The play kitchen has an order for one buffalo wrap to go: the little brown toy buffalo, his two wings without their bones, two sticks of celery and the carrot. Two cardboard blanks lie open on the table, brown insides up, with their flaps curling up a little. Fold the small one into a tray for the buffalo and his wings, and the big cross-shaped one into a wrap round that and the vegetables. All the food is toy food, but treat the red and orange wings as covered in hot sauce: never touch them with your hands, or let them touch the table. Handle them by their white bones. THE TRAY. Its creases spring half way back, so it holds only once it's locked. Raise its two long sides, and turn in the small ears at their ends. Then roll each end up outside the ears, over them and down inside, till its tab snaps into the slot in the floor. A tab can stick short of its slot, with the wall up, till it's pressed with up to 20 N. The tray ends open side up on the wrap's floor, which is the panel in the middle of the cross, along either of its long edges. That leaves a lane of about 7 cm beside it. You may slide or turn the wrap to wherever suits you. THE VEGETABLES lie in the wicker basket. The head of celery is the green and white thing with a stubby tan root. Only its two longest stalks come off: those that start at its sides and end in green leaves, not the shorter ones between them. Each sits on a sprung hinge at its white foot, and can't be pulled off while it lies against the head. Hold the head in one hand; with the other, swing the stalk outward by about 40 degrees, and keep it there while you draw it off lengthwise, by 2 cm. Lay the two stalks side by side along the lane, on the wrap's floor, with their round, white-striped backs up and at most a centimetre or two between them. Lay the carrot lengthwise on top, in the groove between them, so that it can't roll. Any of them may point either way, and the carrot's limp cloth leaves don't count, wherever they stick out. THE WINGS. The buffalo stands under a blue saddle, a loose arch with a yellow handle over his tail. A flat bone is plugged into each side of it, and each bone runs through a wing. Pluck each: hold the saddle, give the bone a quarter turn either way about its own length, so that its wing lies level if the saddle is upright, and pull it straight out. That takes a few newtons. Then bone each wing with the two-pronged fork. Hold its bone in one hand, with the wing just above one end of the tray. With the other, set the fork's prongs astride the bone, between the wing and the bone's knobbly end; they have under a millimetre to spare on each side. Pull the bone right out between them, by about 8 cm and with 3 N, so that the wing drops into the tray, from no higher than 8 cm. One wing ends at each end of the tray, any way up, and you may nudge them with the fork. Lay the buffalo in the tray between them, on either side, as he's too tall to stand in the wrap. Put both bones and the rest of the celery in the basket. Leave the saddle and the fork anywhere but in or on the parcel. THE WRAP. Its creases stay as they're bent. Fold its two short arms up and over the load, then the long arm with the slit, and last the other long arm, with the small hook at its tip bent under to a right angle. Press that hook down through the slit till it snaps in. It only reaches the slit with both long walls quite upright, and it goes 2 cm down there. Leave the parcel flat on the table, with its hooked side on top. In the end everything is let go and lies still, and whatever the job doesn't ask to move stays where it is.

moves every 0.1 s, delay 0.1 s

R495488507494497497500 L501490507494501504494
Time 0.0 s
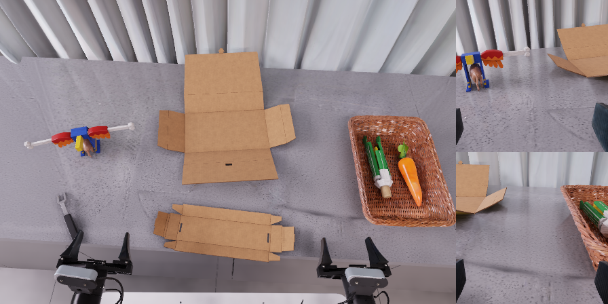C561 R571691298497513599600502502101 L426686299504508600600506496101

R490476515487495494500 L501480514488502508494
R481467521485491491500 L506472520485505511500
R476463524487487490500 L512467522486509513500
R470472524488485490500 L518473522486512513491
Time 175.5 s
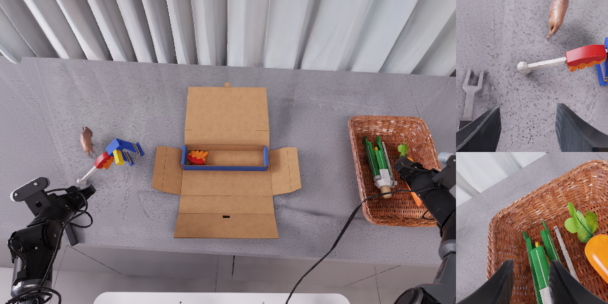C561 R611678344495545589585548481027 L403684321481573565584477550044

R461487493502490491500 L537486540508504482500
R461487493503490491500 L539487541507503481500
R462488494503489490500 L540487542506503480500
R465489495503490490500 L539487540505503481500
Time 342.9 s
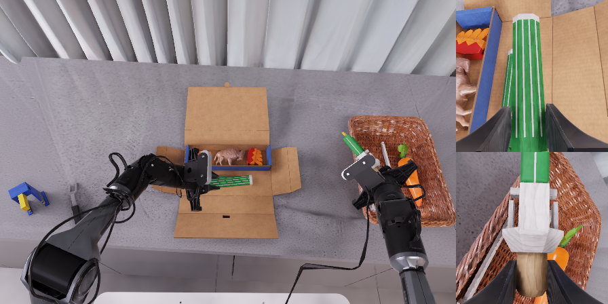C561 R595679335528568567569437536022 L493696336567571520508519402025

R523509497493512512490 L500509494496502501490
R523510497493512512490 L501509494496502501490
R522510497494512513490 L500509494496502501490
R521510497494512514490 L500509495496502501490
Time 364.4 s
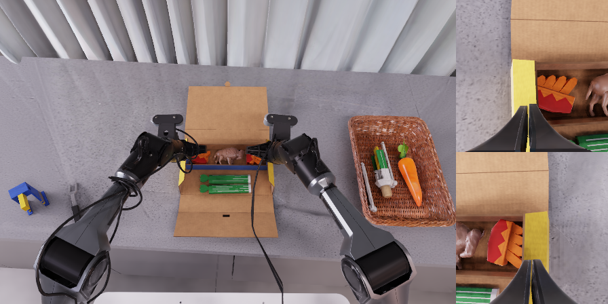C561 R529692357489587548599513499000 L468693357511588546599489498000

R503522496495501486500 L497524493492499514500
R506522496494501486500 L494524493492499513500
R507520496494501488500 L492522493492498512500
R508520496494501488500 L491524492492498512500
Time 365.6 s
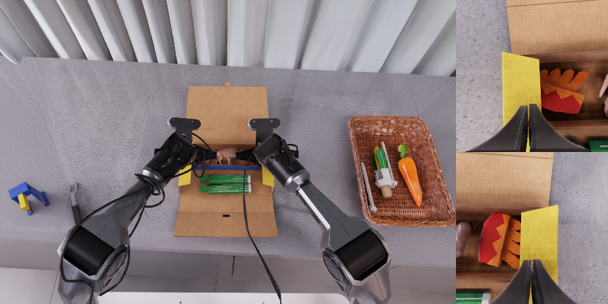C561 R526697357505589545600495499000 L471698357495590544600507498000

R512514495496501493500 L488517492493499507500
R512514495496501493500 L488517492493499507500
R512514495495502493500 L489515493494499506500
R512514495495501493500 L489514493494499506500
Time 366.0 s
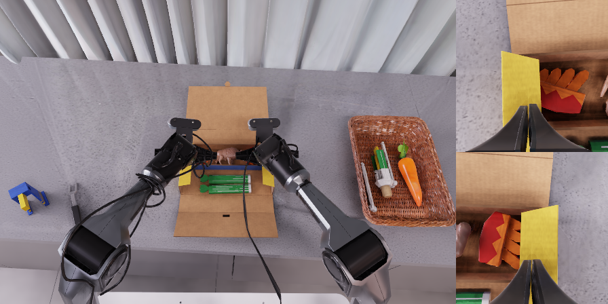C561 R526697357505589545600495499000 L471698357494590543600507498000

R512514495496501493500 L489513493494499506500
R512514495496501493500 L489513493494499506500
R512515495495501493500 L489514493494499506500
R512515495496501493500 L489514493494499505500
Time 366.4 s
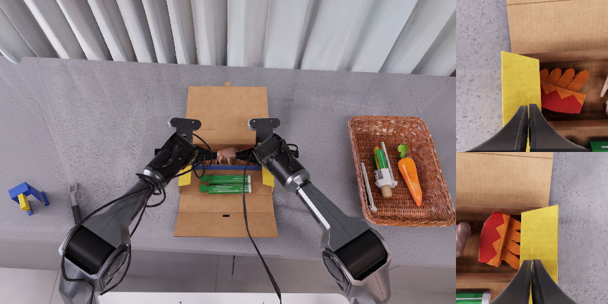C561 R526697357505589545600495499000 L471698357494590543600508498000

R512514495496501493500 L489513493494499505500
R512514495496501493500 L489513493494499506500
R512515495496501493500 L489513492494499506500
R512514495496501493500 L489514493494499505500
R512514495495501493500 L489513493494499505500
R512514495496501493500 L489514493494499506500
R512514495496501493500 L489514492494499506500
R512515495495502493500 L489513493494499505500
R512514495496501493500 L489513493494499505500
R512514495496501493500 L489514493494499506500
R512515495495501493500 L490513493494499506500
R512503497500501493514 L489502495499499505500
R513492500504501494506 L489491498503499504500
R513482502508501494500 L489482500507499503500
R512471505512500495500 L490473503511499502500
R525474504509499497500 L495475500512500505516
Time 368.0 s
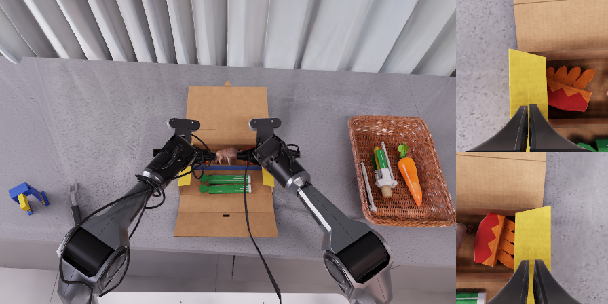C561 R528695357507587548600493499003 L469697357492589545600510499000

R538481501503499497500 L499482496511500507516
R549489498498498497500 L500491492509500510511
R554492497497499497500 L500494491509500510516
R553493495497498498500 L499494491510501511516
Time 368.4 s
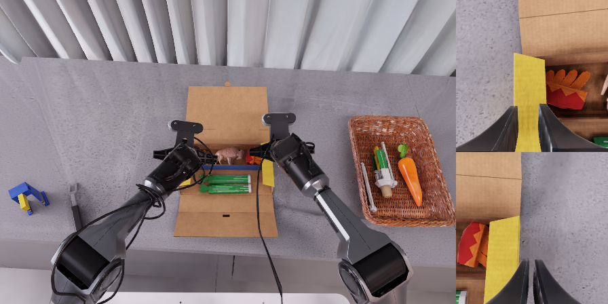C561 R536688357505586551600494500003 L470693355487584553599516500019

R551493495497498498500 L499493492510501511508
R535497497498498498500 L497492496508501508500
R535498497 L496493496508501508515
R539499496498499499500 L496493495509502509515
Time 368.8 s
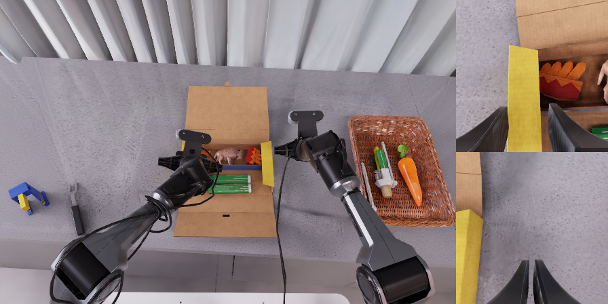C561 R550685355503587550600495501003 L472693351482578560597523499034

R547497495 L497493493510502510508
R535499497 L496493496508501508500
R534501497499500500506 L494493499505500506500
R538502496499500501507 L491493502504500505500
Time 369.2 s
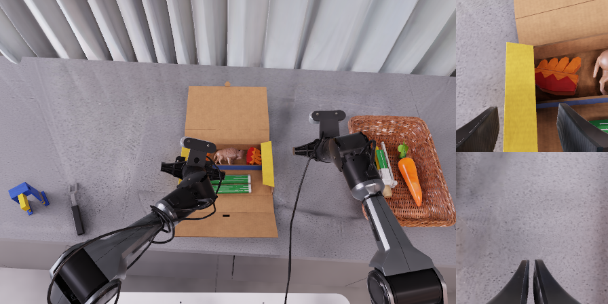C561 R561683354502587549600497502004 L473693349479573565596528499045

R545502496499500501505 L491493503503500505500
R534502497 L491493503503500505500
R533504497500500500510 L491493503503499505500
R537506496500500501510 L491494503503499505500
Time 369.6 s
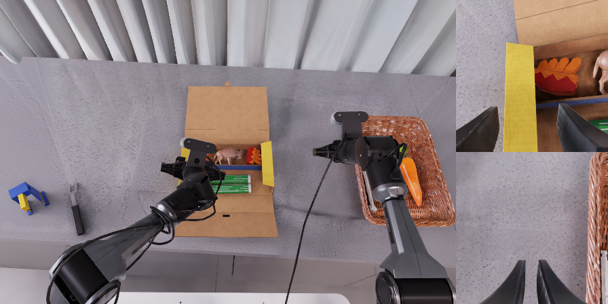C561 R573682352500587549600499501011 L473692348480573566596528499045

R544506496500501502505 L491494503503499505500
R532505497 L491494502502500505500
R531505497500501501510 L491494502502500505500
R535505496500501501510 L491494502502500505500
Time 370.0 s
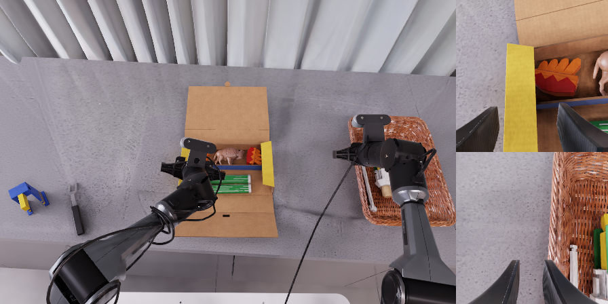C561 R584682351499587549600500501020 L473692349479572566596528499045

R543506495501501502506 L491494502502500505500
R532506496 L491494502502500505500
R531506497501500502511 L491494502502500505500
R534507497502500502510 L491494502502500505500
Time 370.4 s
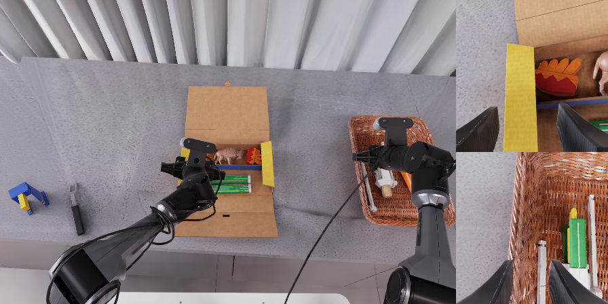C561 R596681349499586551600501500030 L473692349479572566596528499045

R541507496502501502505 L492495502502499505500
R531508498 L493497502501499504500
R531508499502500502511 L495499501
R534505500504500502511 L496500500
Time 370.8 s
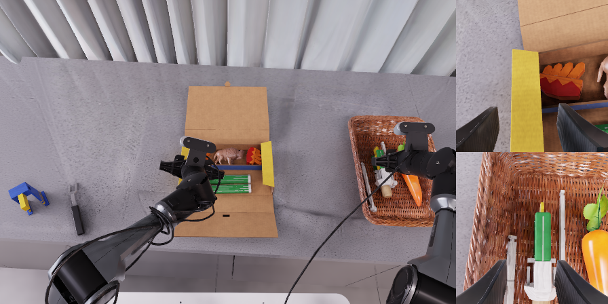C561 R607682347499585553600501499040 L473691349478571567595531499045

R539504499505500502506 L496500500
R530503500504501502500 L496500500
R525503501504500502510 L496500500
R522503502504500502510 L496500500
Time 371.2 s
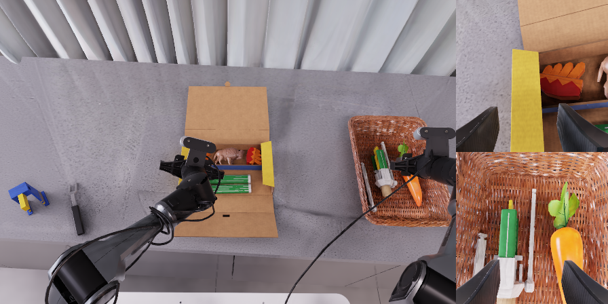C561 R618682345500582557600501499050 L472691349478571567595531499045

R521503502504500502506 L497500500
R518503502503500502500 L498500500
R514503502503500502500
R511503502502500502500
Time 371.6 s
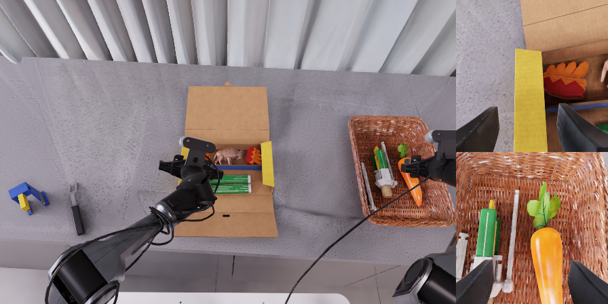C561 R624682345500580559600499500058 L472691349477570567595532499045

R510503502502501503500
R509502502503501503500
R509502502503501503500
R509502502503500503500
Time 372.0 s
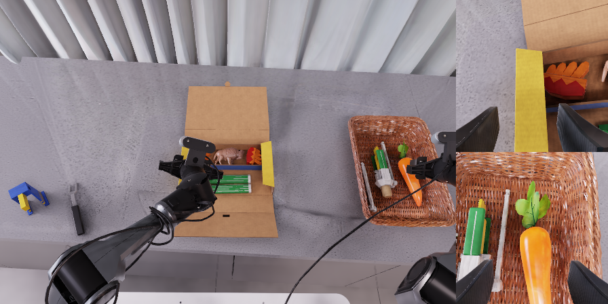C561 R628682344501579561600498500058 L472691349477570567595532499045

R506503503502500503500
R503503503501500504500
R500503503501501504500
R499503503501501504500
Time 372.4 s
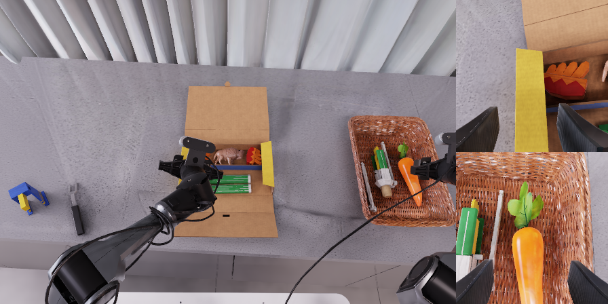C561 R630682344502579562600498500058 L472691349477570567595532499045

R499503502501501504500
R498503502501501504500
R499503502501501504500
R499503502501501504500
R499503502501501504500
R498503502501501504500
R498503502501501504500
R499503502501501504500
R499503502501500503500
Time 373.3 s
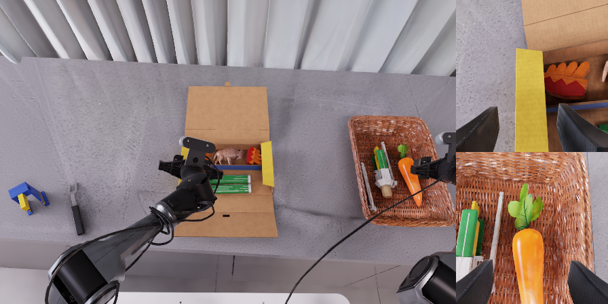C561 R630682345501578562600498500058 L472691349477570567595532499045

R499503502500500503500
R500504501500500503500
R499503501500501503500
R499503501500501503500
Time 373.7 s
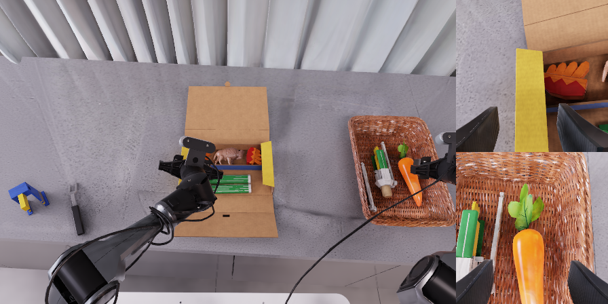C561 R630682345501578562600499500058 L472691349477570567595532499045

R499503501500500503500
R499502501
R499503501500500503500
R499502501
R499502501
R499502501500501503500
R499503501500501503500
R499503501500500503500
R498516506500498504500 L497510501
R498530511500496505500 L493519502
R498539513500495505494 L491527501
R497539512500495505494 L492528501
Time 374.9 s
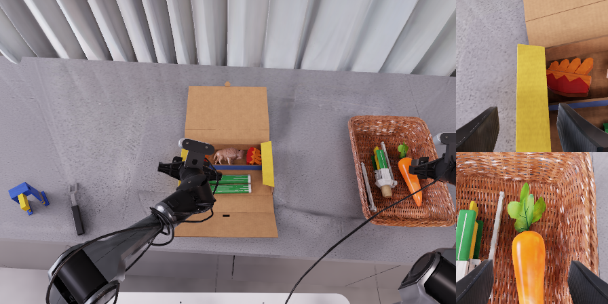C561 R630687347498578562600500503057 L470693349476570567594533500045

R497530509501496504500 L494522501
R496524507501498504500 L496514501
R496520505501498503500 L498507501
R496519504500499504500 L498504500
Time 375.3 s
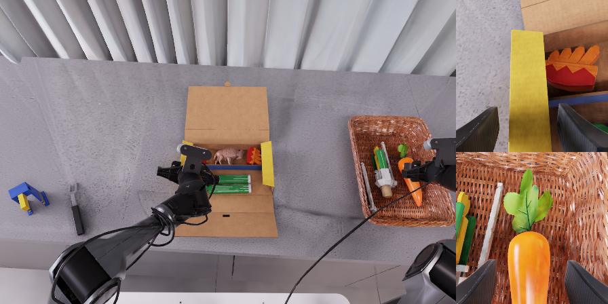C561 R630696349495578562600501507053 L469699349477570568595532499045

R495515503500499504500 L498504499
R494513502500499504500 L498504499
R494512502500499504500 L498504499
R494513502500500504500 L498504499
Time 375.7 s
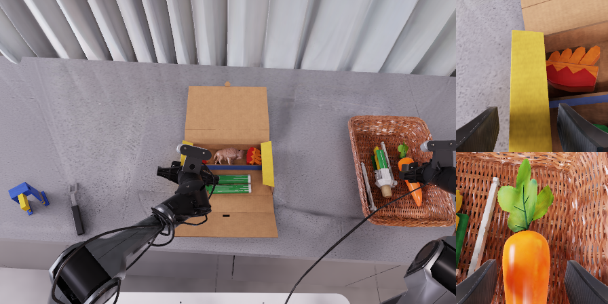C561 R631700350495578563600501507053 L469699349477570568595532499045

R494513501499500504500 L498504499
R493513501499500504500 L499503499
R492510501500499504500
R492507500500499504500
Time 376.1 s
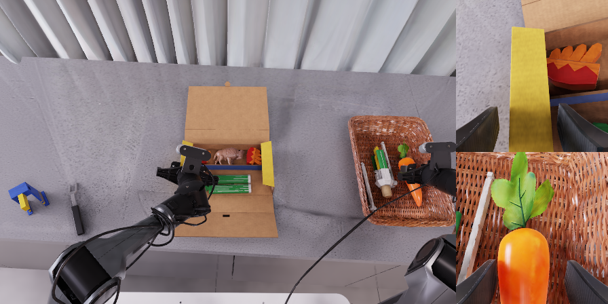C561 R631702351495578562600501506053 L469700349477570568595532499045

R492505500500499504500
R492504500500499504500
R492504500499499504500
R492504500499499504500
R492504500499499504500
R492504500499499504500
R492504500500499504500
R492503500500499504500
R492503499500499503500
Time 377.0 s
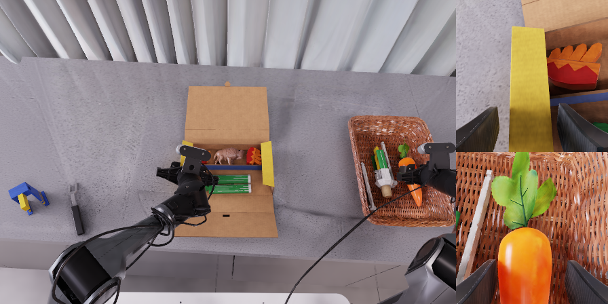C561 R631703351495578563600502506053 L469700349477570568595532499045

R493503499499499503500
R493503499499499503500
R493502500
R493502500
R493502500
R494502499
R494502499
R494502499
R494502499
R494502499
R495502499
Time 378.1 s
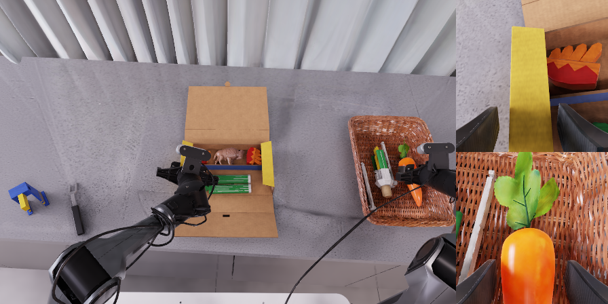C561 R630704351494578562600502507053 L469700349477570568595532499045

R496501499
R498500500
hold
hold
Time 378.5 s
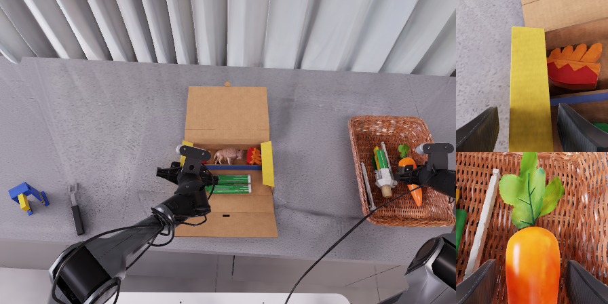C561 R630704351493578562600504507053 L469700349477570568595532499045

R499500500500500500491 L500500500500500500492
R499500500500500500491 L500500500500500500492
R499500500500500500495 L500500500500500500495
hold
hold
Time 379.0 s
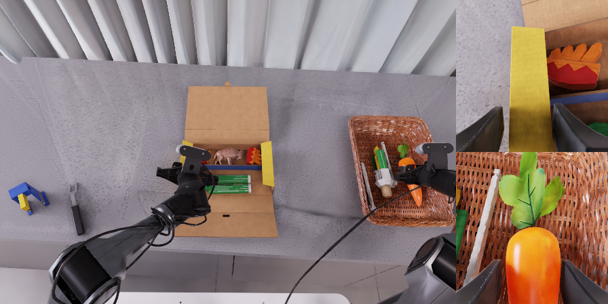C561 R629704351493578562600504507044 L469700349477570568595532499037

hold
R500500500501500500494 L500500500500500500494
R500499500501500500494 L500500500500500500494
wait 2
R502499500
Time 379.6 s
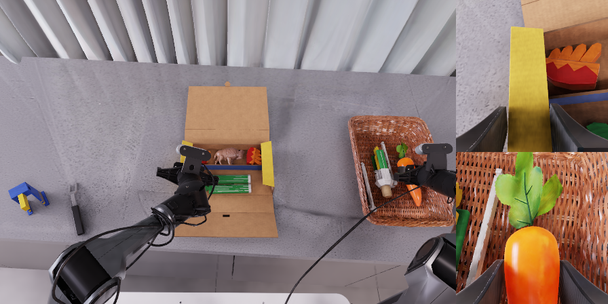C561 R629704351492578562600505507040 L469700349477570568595532499032

hold
R502499500500500499492 L499500500500500500494
R502499500500500499492 L499500500500500500494
R502499500500500499493 L499500500500500500495
R502499500500500500494 L499500500500500500505
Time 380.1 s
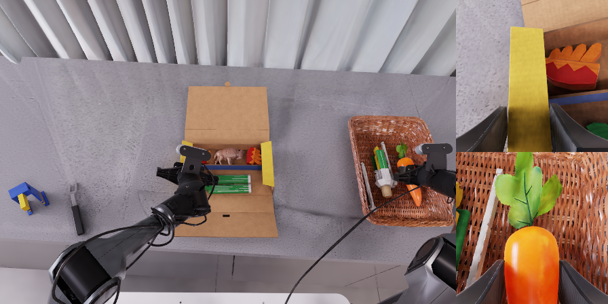C561 R629704351492578562600505507039 L469700349477570568595532499031

R502499500500500500494
R502499500500500499462 L500500500500500500490
R502499500
R502499500
R502499500
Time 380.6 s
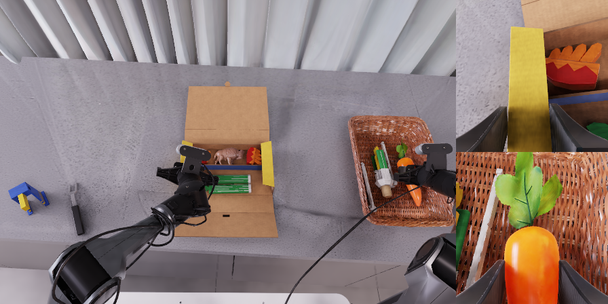C561 R629704351492578562600505507038 L469700349477570568595532499031

R502499500
R502491500 L500500506500507500490
R502484500 L501501511500514499490
R499470500502502498490 L503501515500519499490
R496458500503505496490 L506501516501522500490
R493451501505507494490 L510500515501524499490
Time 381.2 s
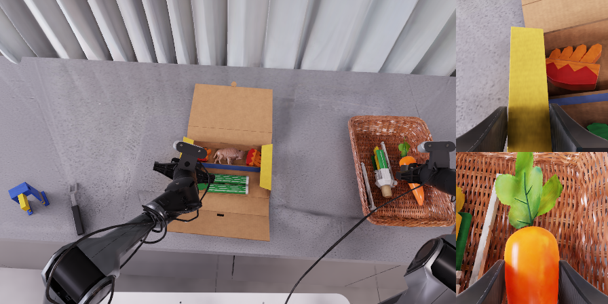C561 R629700351494578562600504506038 L468700353486570570594531488031

R492449501505507493490 L514499515501525499490
R496465501504505495490 L513499509501518498490
R494467501504506495490 L516498509502518497490
R488466501504506495490 L518496512502519496490
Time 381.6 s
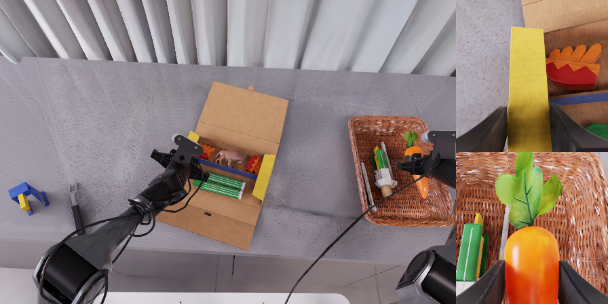C561 R626687351501576565600499500038 L468700358501570572590531469031

R478466500504506496490 L522493515504523496490
R472470500503506496490 L524490518506524496490
R467481499502504498490 L523488521507522496490
R464489499501503499490 L521486523508521496490
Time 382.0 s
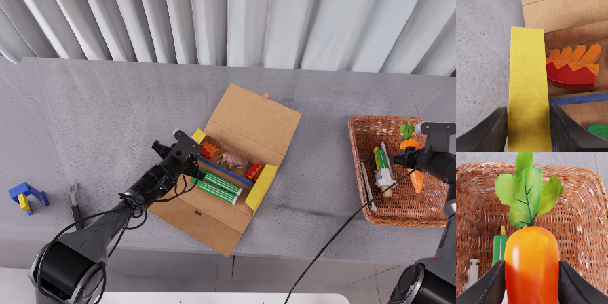C561 R617678350506575566600496495038 L470700362516570570581531451031

R464494499501501498490 L520486522507520496490
R464494500501501498490 L519487521507519497490
R479495502502501497490 L516488517506512496490
R479494503503501497490 L516489514505511496490
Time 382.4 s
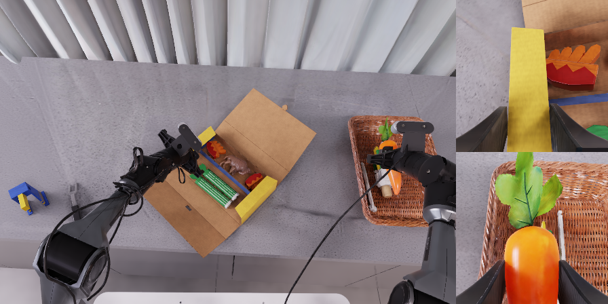C561 R602676348505577564600498495038 L475700367533569565568531433031

R475494504503500497490 L518488514504513496490
R482494505503500497490 L516488511503510496490
R479493505504499497490 L519488510503512495490
R474494505504499496490 L522487509502514494490
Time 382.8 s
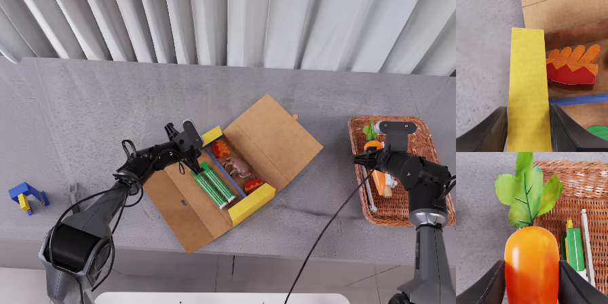C561 R592676347503577563600499496038 L478700369541569560557532424031

R481495505504499496490 L520487508503511495490
R478494506505499497490 L522486506502512494490
R474493506505498497490 L526486506502515493490
R480493507505498496490 L523485505502512493490
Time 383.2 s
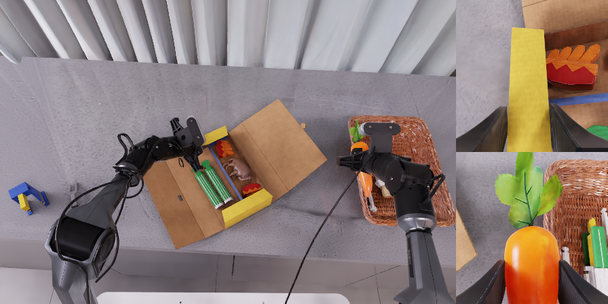C561 R582675346502578563600499499038 L482700371550569553545532416031

R477494507506498496490 L526484503502514493490
R473495507506497496490 L529483502502516493490
R479495508505498497490 L526483501502513493490
R476495509506497497490 L528482499502514492490
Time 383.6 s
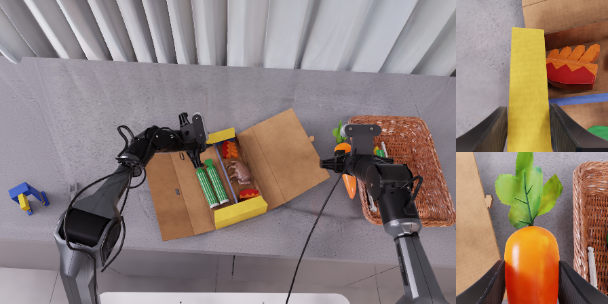C561 R572675345500577563600499501038 L486700373558569544530532410031

R471496508506497497490 L531481498502516491490
R478496508506497497490 L528480498502513491490
R475497509506497497490 L530479496502515491490
R471497509506496497490 L533478494502517491490
